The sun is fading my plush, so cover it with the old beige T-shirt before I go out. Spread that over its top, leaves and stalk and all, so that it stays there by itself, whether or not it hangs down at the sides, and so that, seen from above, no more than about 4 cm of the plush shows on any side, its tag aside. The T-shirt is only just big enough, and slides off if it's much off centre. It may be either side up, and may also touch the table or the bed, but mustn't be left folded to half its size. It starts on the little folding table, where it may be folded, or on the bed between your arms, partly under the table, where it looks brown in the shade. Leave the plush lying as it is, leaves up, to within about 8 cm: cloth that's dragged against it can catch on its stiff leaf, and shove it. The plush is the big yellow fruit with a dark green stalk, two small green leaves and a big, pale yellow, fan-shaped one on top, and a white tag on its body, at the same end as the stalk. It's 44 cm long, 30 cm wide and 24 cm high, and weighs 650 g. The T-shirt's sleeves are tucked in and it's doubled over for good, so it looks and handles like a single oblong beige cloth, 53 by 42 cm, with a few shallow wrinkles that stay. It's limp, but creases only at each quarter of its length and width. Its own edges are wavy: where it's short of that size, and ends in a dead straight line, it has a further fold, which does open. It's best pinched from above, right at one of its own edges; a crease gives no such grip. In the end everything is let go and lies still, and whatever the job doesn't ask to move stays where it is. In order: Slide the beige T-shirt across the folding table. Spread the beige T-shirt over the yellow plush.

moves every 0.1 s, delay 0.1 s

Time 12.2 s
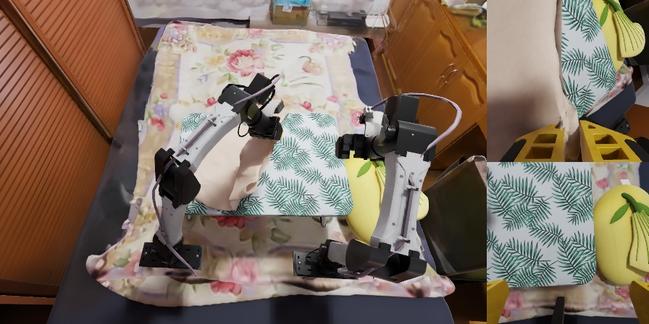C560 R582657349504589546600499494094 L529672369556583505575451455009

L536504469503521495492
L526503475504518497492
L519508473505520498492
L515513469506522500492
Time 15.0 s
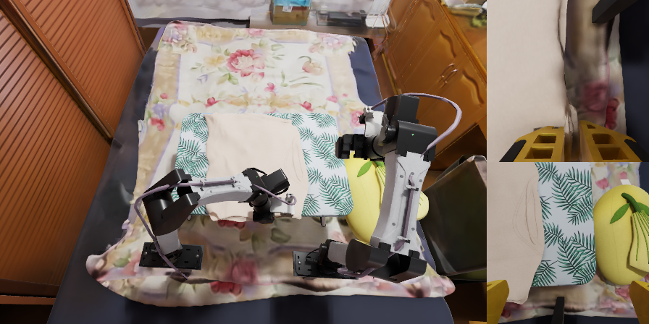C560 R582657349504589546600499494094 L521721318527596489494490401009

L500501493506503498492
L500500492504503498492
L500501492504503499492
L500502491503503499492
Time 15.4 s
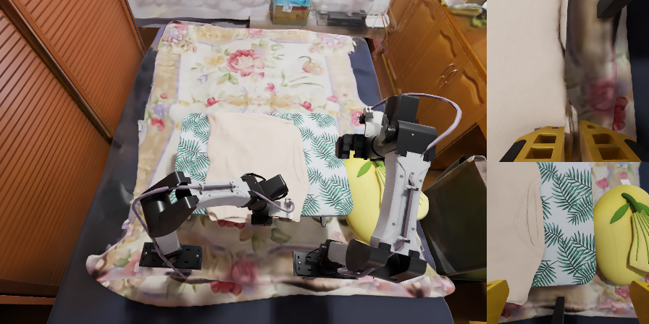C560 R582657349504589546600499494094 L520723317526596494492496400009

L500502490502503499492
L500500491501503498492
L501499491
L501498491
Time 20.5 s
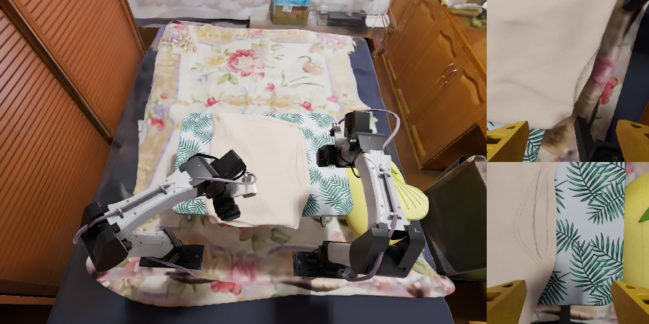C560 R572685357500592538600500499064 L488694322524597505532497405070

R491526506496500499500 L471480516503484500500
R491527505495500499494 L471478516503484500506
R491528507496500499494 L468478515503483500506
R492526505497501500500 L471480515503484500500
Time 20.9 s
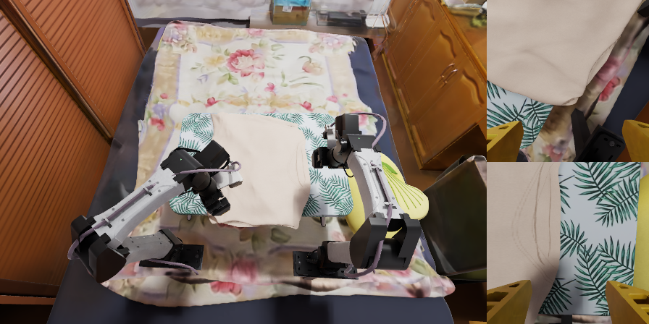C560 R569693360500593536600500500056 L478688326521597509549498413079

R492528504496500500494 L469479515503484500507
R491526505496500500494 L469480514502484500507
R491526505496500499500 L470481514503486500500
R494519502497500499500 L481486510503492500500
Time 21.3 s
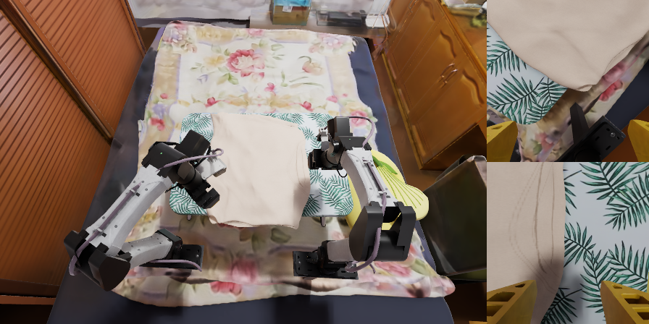C560 R567701362499594533600501501049 L467683330518597513565498424087

R495515501498501499494 L484488508502494501507
R496514502498501499494 L484489507502494501507
R495515502 L484489508502494501500
R496515501 L486490507502495501500
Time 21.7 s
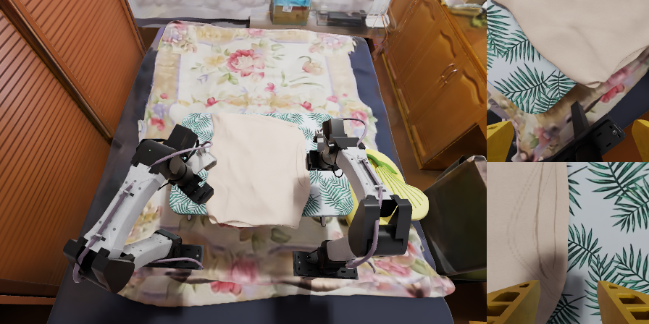C560 R566705363499595532600500501043 L462680332516597516573499432094

R496512501 L488491506502496501500
R496511501498500500500 L489492506501497501500
R496511501 L490492505501497501500
R496511501 L490493506501497501500
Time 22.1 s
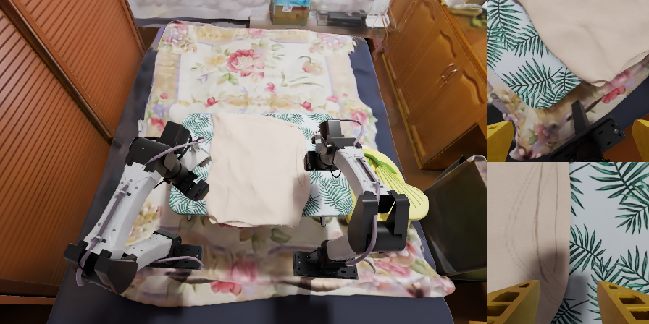C560 R565707364499595531600500501043 L459678333515597517576500435094

R496511501 L490494506501497501500
R496510500 L492495505
R497508499 L495496504
R497506498 L497497503
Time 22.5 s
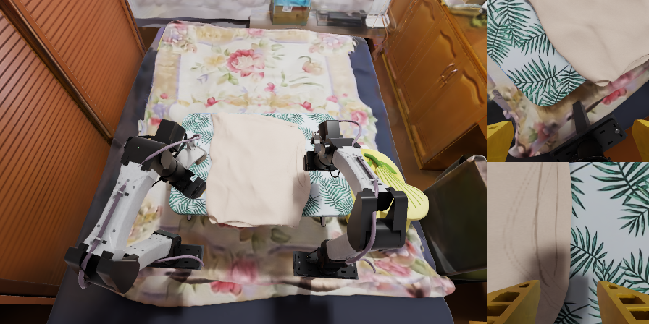C560 R565709365499595531600500501043 L457677334515597519578500438094

R497505499 L497498503
R497505499 L497498503
R497505499 L498498503
R498505499 L499499502
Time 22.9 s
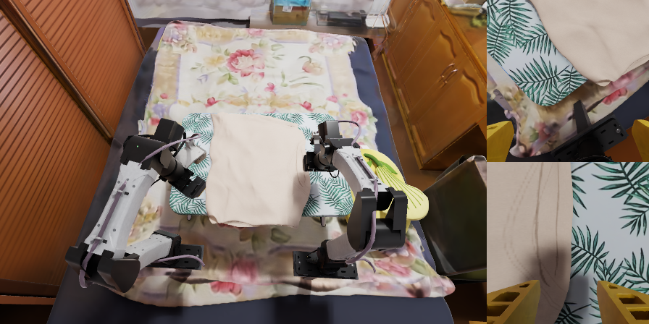C560 R564709364499595530600501501043 L456676334514597519578500438094

R499503499
hold
hold
hold
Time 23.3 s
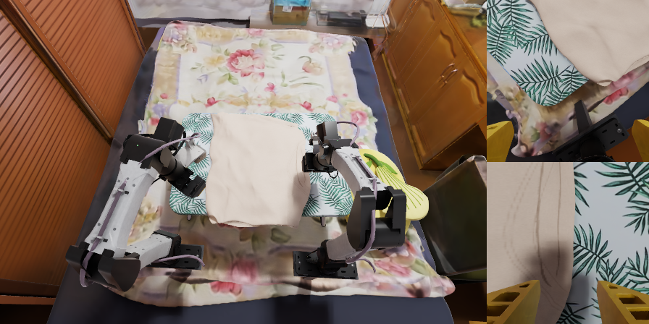C560 R564710364499596530600500501043 L456676335514597519578501437094

hold
R500512509
R500524518500501500500
R500524513
R501523509497502499508
R501519511499502500508
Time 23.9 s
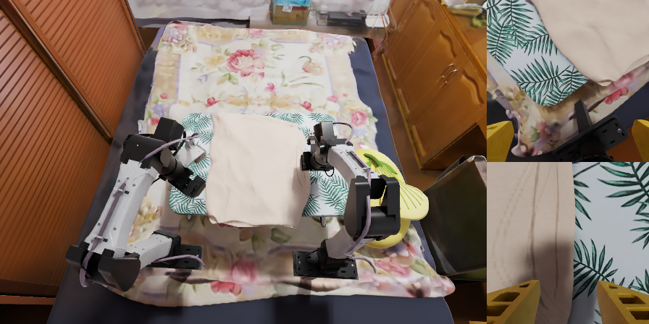C560 R564717369500596530600500500045 L456676335514597519578501437094

R501517511500502500505
R501516507
R501513505
R501513502
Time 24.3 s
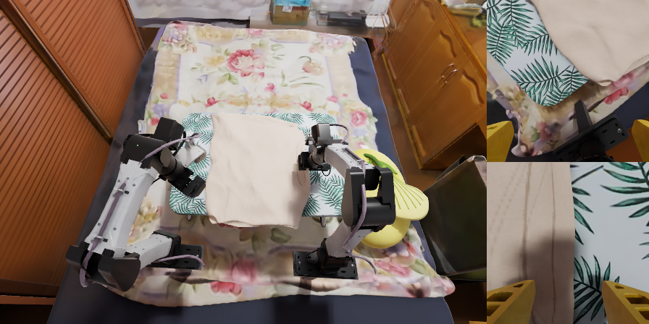C560 R564724373500595530600500499051 L456676335514597519578501437094

R501511501
R501509500
R501508500
R501509499
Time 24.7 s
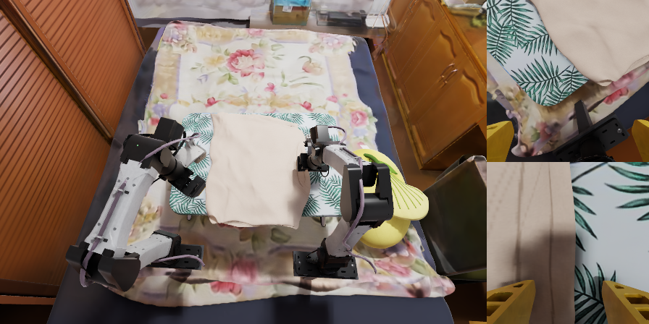C560 R564727373500595530600500499051 L456676335514597519578501437094

R501509499
R501508499
R501505499499501500460
R501504499499501500460
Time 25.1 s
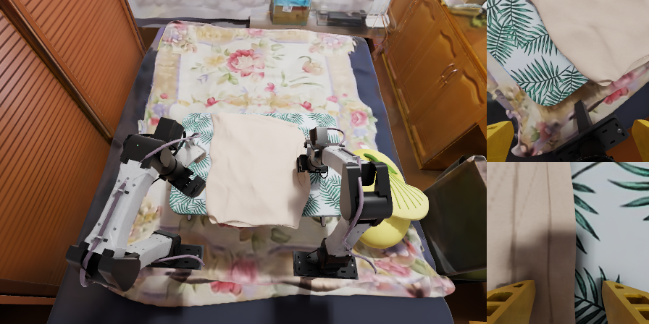C560 R563728374499595531600501499031 L456676335514597519578501437094

R503504498498501499469
R500505497498500501487
R500504497498500501492
R499504497498499501492
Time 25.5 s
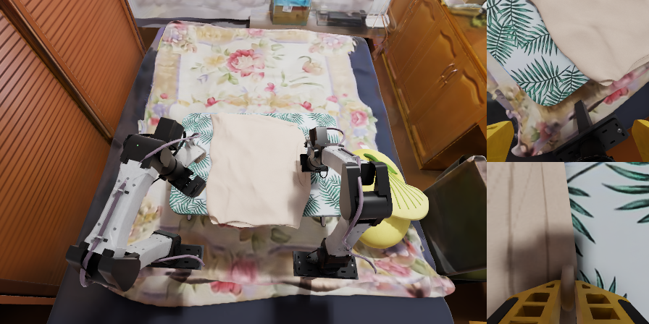C560 R565729374502595531600498497009 L456676335514597519578501437094

R500504497498499501492
R500503497
R499503497
R499502497
R499502498
R499502498
R499502498
R499501499
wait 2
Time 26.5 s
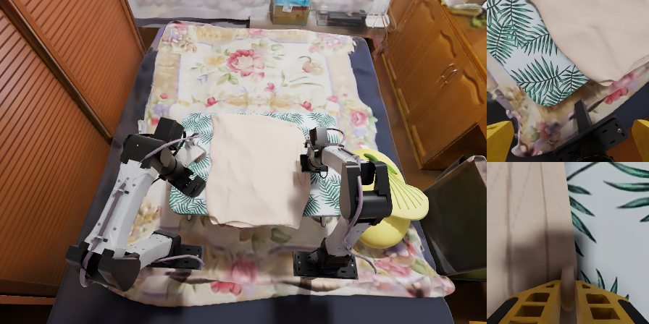C560 R565729374501595530600499497009 L456676335514597519578501437094

hold
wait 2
R500492500500500492492
R501484500500500484492
R503476501501500476492
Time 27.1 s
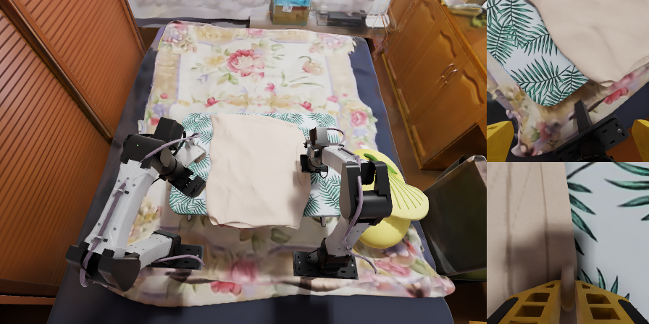C560 R564729372505596527600496499009 L456676335514597519578501437094

R506469505504501473492
R515461511507502471492
R522454518511504470492
R539445520513504478492
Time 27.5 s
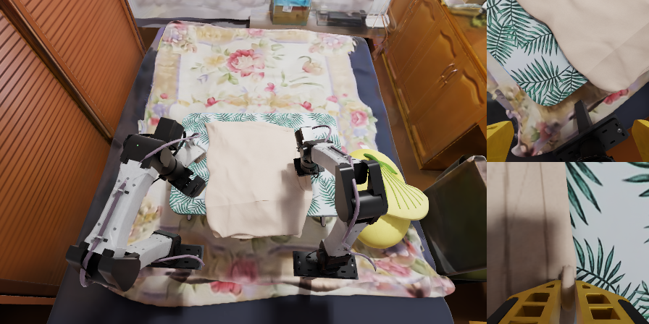C560 R564726368523595520597475506009 L456676335514597519578501437094

R553439519513504485492
R544445518513504490492
R543446519515502492492
R542450517515501494492
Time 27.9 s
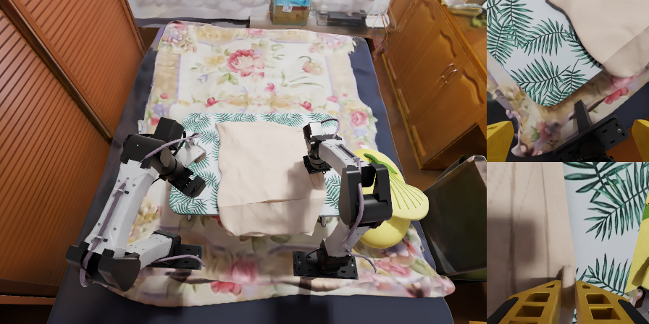C560 R575719367534592519593465506009 L456676335514597519578501437094

R548451513514501495492
R536456514513501495492
R535461513513501495492
R539464512512500496492
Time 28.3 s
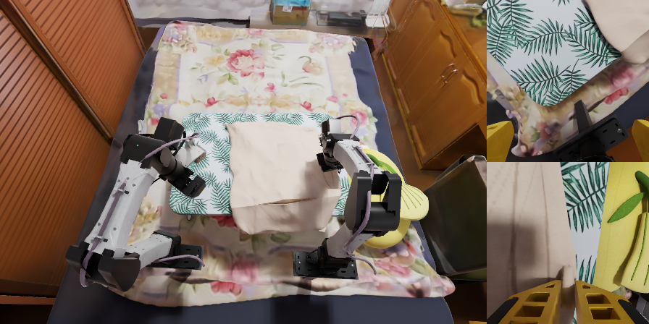C560 R586714367534592520593464507009 L456676335514597519578501437094

R549462511513501496492
R537463511513501495492
R536464511512500495492
R540464510512500495492
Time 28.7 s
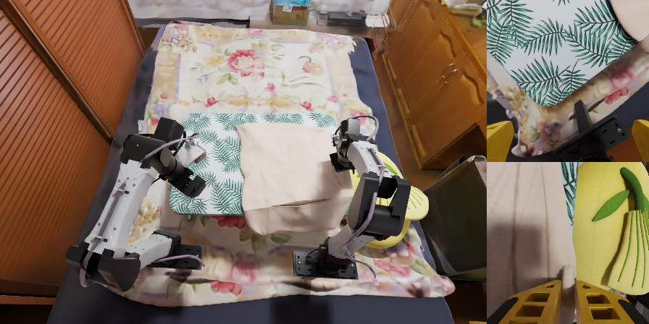C560 R597713366533592521593465508009 L456676335514597519578501437094

R550462508512501495492
R539462511512501493492
R538460513513500493492
R543460514513499493492
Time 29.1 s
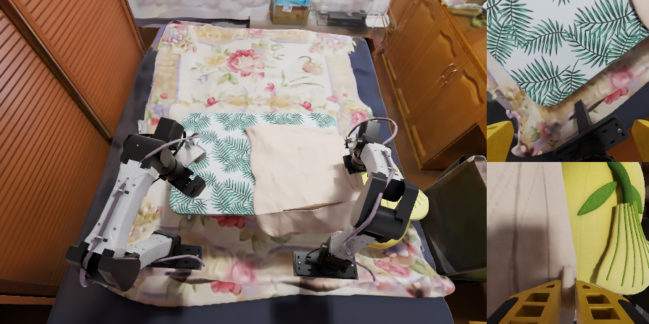C560 R607712363531593521594467508009 L456676335514597519578501437094

R552459512512500493492
R541462512511500492492
R540467512510500492492
R544470510509500493492
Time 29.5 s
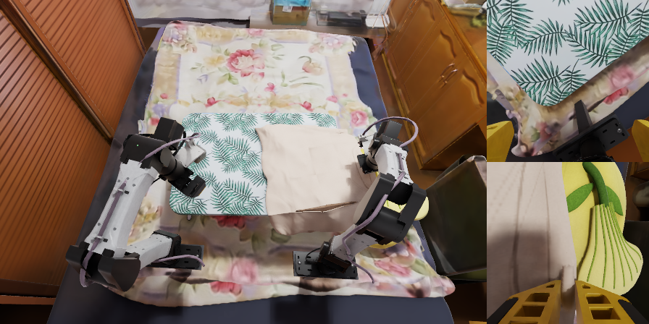C560 R618709363531592525594466508009 L456676335514597519578501437094

R553470508508500493492
R542469509508500492492
R542469509508500492492
R545468509508500492492
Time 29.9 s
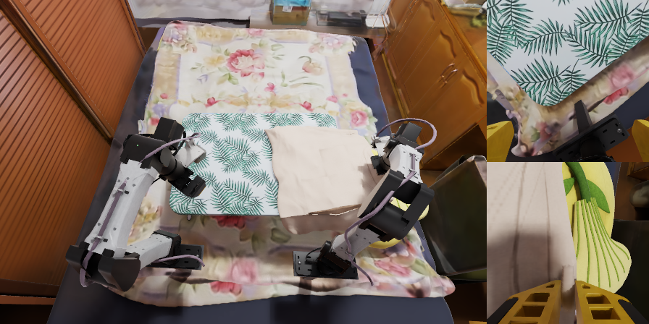C560 R629708361531592525594466508009 L456676335514597519578501437094

R554468507508500492492
R543469506507501492492
R542471505507500492492
R545472505507500492492
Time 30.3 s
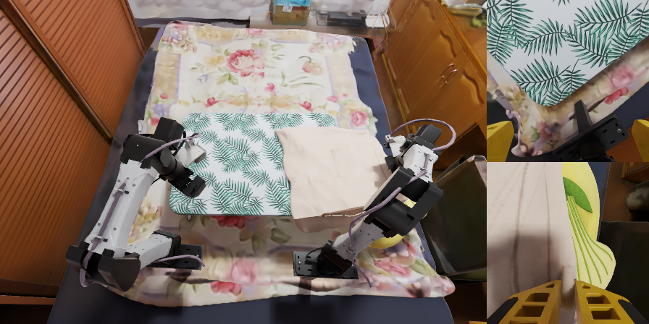C560 R641707361531591528593466509009 L456676335514597519578501437094

R553473503506501492492
R542473503506501492492
R541476503506501492492
R544479503506501492492
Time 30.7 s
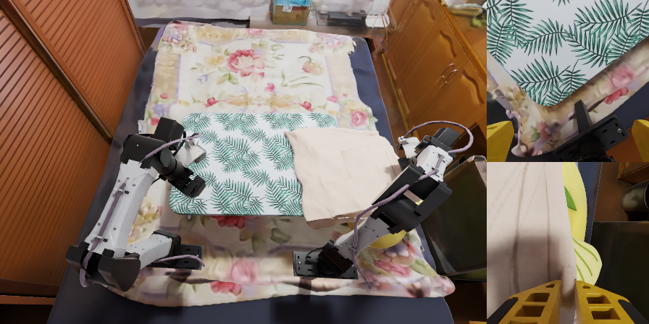C560 R651707360531591529593465510009 L456676335514597519578501437094

R553481502505501492492
R543479501505502492492
R542482502505501492492
R543485504505501493492
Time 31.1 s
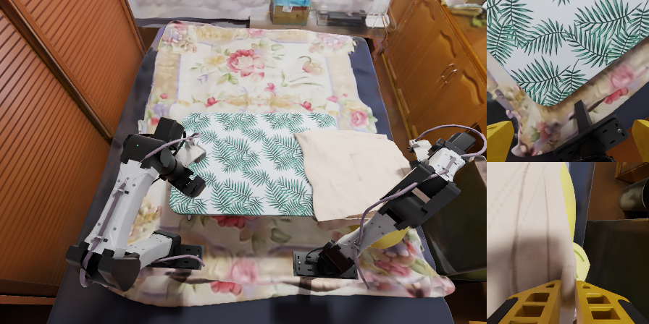C560 R662710358530591529593466510009 L456676335514597519578501437094

R550489504505501493492
R550496502504502493492
R547499503504502494492
R542497505504502493492
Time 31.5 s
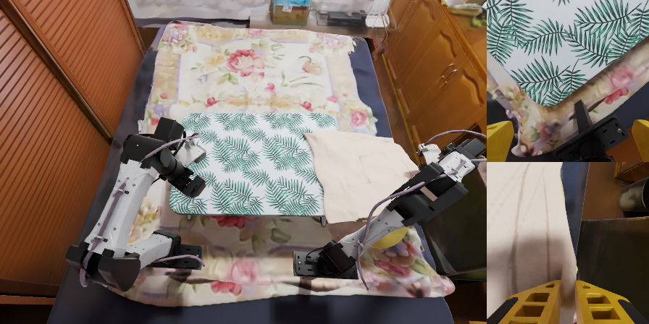C560 R674718357528591529594468510009 L456676335514597519578501437094

R540497506505502493492
R537494506505502493492
R536492507505502493492
R531487507505502493492
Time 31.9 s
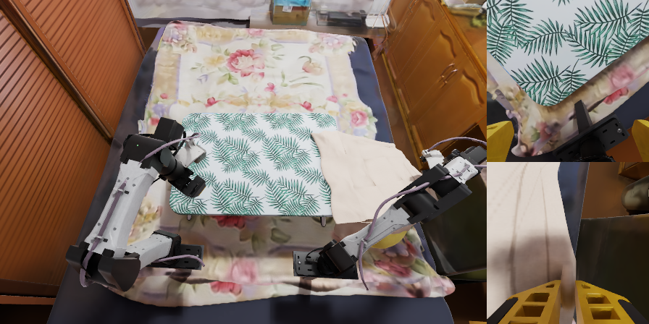C560 R681726357526592529595470511009 L456676335514597519578501437094

R528485506505502493492
R525483506504502493492
R525484505504503493492
R523484504504503494492
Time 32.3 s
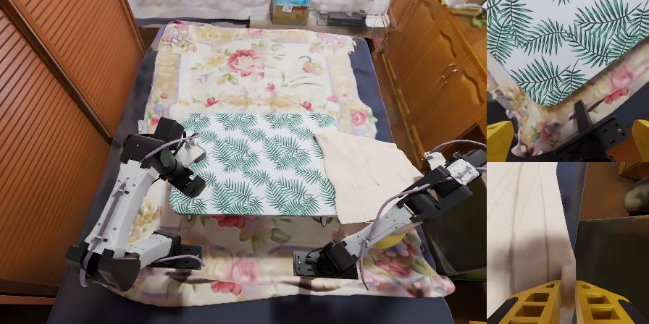C560 R684730358525592530595470511009 L456676335514597519578501437094

R522484504504503494492
R522483503504503494492
R521482503503503494492
R521482503503503494492
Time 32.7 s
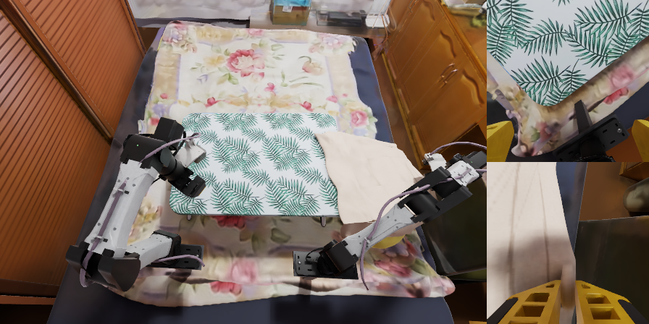C560 R686733358524592531595471511009 L456676335514597519578501437094

R520480503503503493492
R519479503503503493492
R518477503504503493492
R518477503504503493492
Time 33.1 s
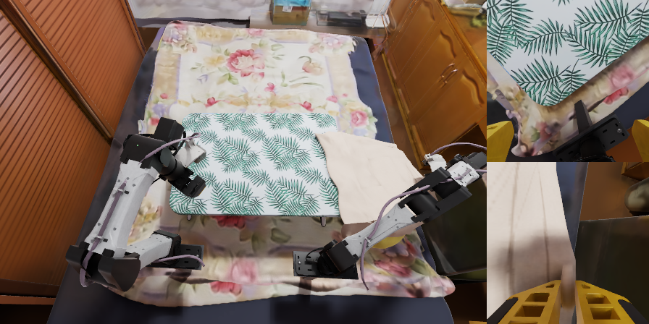C560 R686734358524592530595472511009 L456676335514597519578501437094

R517477503503503493492
R517477503503503493492
R515479502503503494492
R511485500502503495492
